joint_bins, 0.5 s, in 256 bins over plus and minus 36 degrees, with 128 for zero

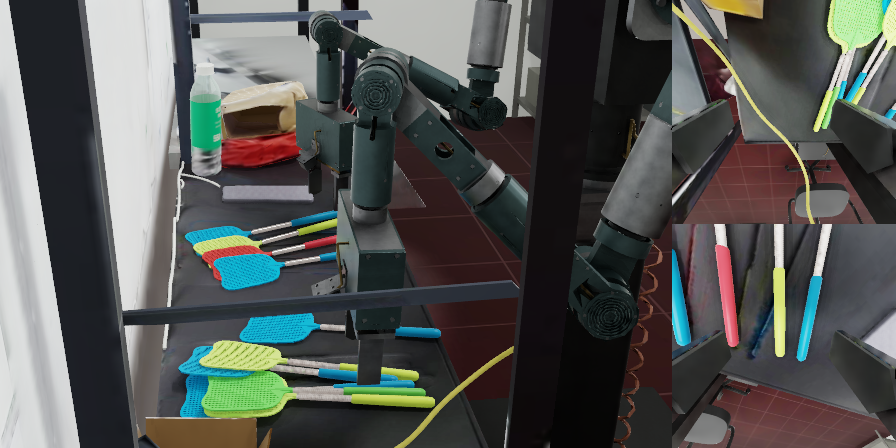R joints -80 106 84 -108 -16 117 -22, 405 -196 67, 1 1 -100, 40 -92 0, 80. L joints -110 -88 102 -115 -9 132 -16, 437 422 151, 3 -1 -100, 0 -100 1, 80. Camera 559 1179 658, -11 -90 -42, -99 12 0

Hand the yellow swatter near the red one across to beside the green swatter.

127 129 127 128 126 127 128 236 128 128 128 128 128 128 128 255
